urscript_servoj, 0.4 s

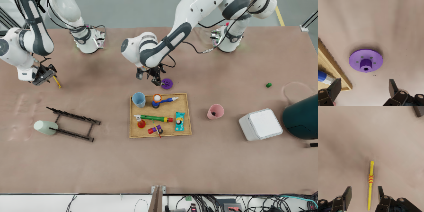R joints -49 -10 29 -156 -7 142 -57, 336 -679 104, -16 -12 -98, 70 -72 -3, 46. L joints -47 47 -24 -82 31 92 19, 326 45 77, 3 56 -82, -99 12 4, 81. Camera 829 28 933, -34 -2 -94, 0 100 -2
servoj([-0.8537, -0.1693, 0.5100, -2.7305, -0.1217, 2.4742, -0.9957]) # right
rq_move(116) # right
servoj([-0.8147, 0.8166, -0.4154, -1.4255, 0.5474, 1.6123, 0.3384]) # left
rq_move(11) # left

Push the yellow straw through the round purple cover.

servoj([-0.9008, -0.0809, 0.5127, -2.7266, -0.2263, 2.5608, -0.8480]) # right
rq_move(118) # right
servoj([-0.8282, 0.8216, -0.4096, -1.4102, 0.5716, 1.5997, 0.3123]) # left
